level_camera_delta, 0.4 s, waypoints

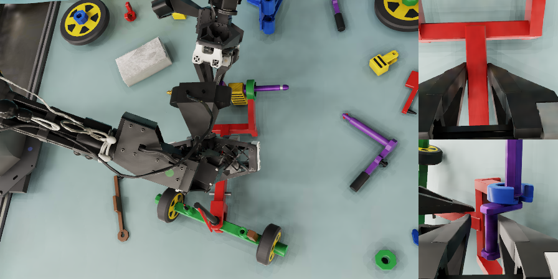R -173 632 354, -36 65 -67, 7 74 67, 20. L -163 677 258, 4 88 48, 100 1 -10, 16. Camera 707, -25 89 37, 96 27 0

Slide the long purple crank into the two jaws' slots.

R513479524499500500501 L500500500500500500488
